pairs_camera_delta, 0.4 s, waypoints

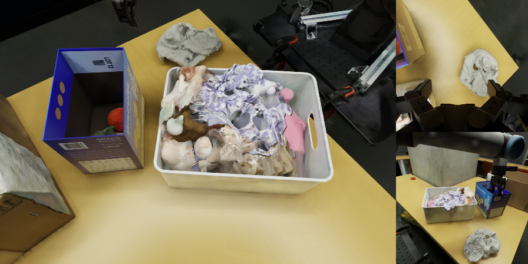R -139 -292 600, 4 22 97, 18 -96 21, 85. Camera 686, -1 -45 -89

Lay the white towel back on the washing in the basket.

position x=+32 y=+24 z=+179 rotation rx=+5.0 ry=+8.2 rz=+11.7 grip=-1
